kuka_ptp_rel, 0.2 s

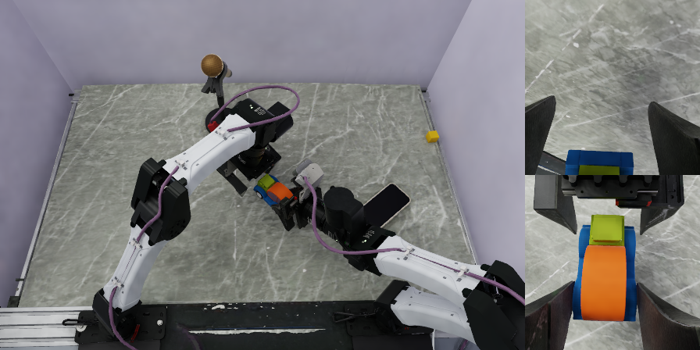R joints 42 61 22 21 -1 0, 252 -68 142, 70 66 -29, 69 -73 -1, 57. L joints -46 132 126 -87 -14 -89, 326 5 102, 17 18 -97, 71 -71 -1, 87. Camera -174 7 968, 51 -3 -86, -3 -100 2

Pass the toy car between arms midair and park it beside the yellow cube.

R: PTP_REL {A1 -4.86, A2 -2.64, A3 -1.10, A4 -1.64, A5 -0.71, A6 -0.39}
R: GRIP(17.1)
L: PTP_REL {A1 1.71, A2 1.20, A3 2.59, A4 -1.76, A5 -0.08, A6 1.96}
L: GRIP(87.0)
